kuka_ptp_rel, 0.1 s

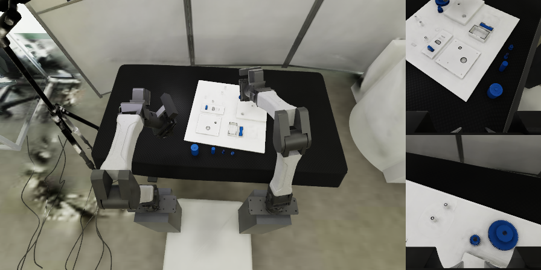R joints 10 114 81 -9 -1 -1, 510 -160 79, 73 14 -67, 19 -98 1, 28. L joints 0 75 65 -61 37 59, 259 178 168, 27 -61 -74, -91 -41 0, 30. Camera -175 28 955, 47 2 -88, 2 -100 -1

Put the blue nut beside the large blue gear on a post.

R: PTP_REL {A1 0.00, A2 -0.05, A3 -0.04, A4 0.03, A5 -0.01, A6 0.02}
R: GRIP(27.5)
L: GRIP(29.8)
